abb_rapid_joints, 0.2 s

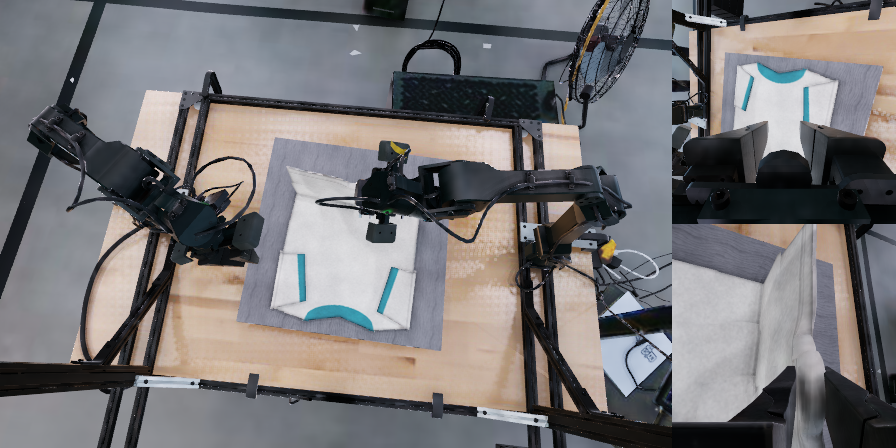R joints 8 102 101 -56 29 -8, 29 -16 271, 42 54 -73, 88 -4 48, 12. L joints -29 74 86 -66 -6 -120, -145 180 308, -19 -56 -80, -11 83 -55, 27. Camera -305 20 1022, 32 2 -95, 9 -100 1
T_ROB_R: MoveAbsJ [7.7,101.8,101.1,-55.7,28.7,-8.1], vmax, fine, tool0;
T_ROB_R: g_MoveTo 11.8;
T_ROB_L: MoveAbsJ [-28.6,74.0,86.4,-66.5,-6.1,-120.4], vmax, fine, tool0;
T_ROB_L: g_MoveTo 27.2;

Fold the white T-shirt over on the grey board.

T_ROB_R: MoveAbsJ [10.0,102.8,103.2,-57.7,30.1,-5.9], vmax, fine, tool0;
T_ROB_R: g_MoveTo 0.0;
T_ROB_L: g_MoveTo 27.7;
